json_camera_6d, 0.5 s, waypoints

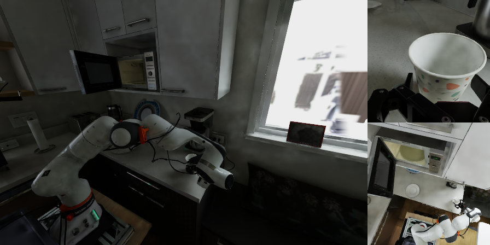R 59 287 878, -43 5 90, 88 -18 44, 88. Camera 648, -2 -93 -36
{"arm": {"position": [0.059, 0.287, 0.878], "rotation": [-0.187, -0.982, -0.033, 0.881, -0.182, 0.436], "gripper": 0.088}}

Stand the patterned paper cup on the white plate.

{"arm": {"position": [0.057, 0.287, 0.878], "rotation": [-0.186, -0.982, -0.033, 0.882, -0.182, 0.435], "gripper": 0.088}}
